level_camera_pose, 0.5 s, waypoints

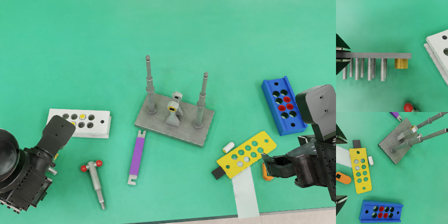R 218 651 264, -24 82 52, 91 0 42, 75. L -301 759 224, -36 91 19, 82 40 -39, 8. Camera 831, 0 88 47, 100 0 0
R554663316476582552591500542075 L425690306464591519582540461008

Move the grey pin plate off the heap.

L424691306464592518583540461000
